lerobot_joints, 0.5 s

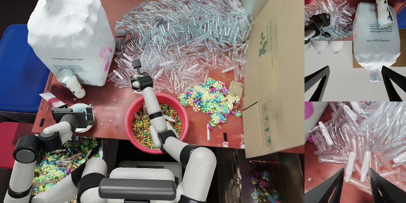R joints -11 -24 -17 -81 -4 68 7, 582 76 121, 53 23 -81, 31 -95 -6, 44. L joints 46 71 124 -142 11 -67 -76, 279 257 447, 80 4 -60, -4 100 2, 89. Camera 5 -41 1182, 38 3 -92, 4 -100 -1
{"right_j1.pos": -11.2, "right_j2.pos": -23.6, "right_j3.pos": -16.5, "right_j4.pos": -80.6, "right_j5.pos": -4.0, "right_j6.pos": 67.6, "right_j7.pos": 6.9, "right_grip.pos": 49, "left_j1.pos": 45.9, "left_j2.pos": 71.4, "left_j3.pos": 124.4, "left_j4.pos": -142.2, "left_j5.pos": 11.0, "left_j6.pos": -67.0, "left_j7.pos": -75.7, "left_grip.pos": 99}

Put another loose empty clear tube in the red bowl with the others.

{"right_j1.pos": -11.7, "right_j2.pos": -26.8, "right_j3.pos": -14.2, "right_j4.pos": -74.2, "right_j5.pos": -5.9, "right_j6.pos": 62.7, "right_j7.pos": 6.7, "right_grip.pos": 49, "left_j1.pos": 45.9, "left_j2.pos": 71.4, "left_j3.pos": 124.4, "left_j4.pos": -142.2, "left_j5.pos": 11.0, "left_j6.pos": -67.0, "left_j7.pos": -75.7, "left_grip.pos": 99}
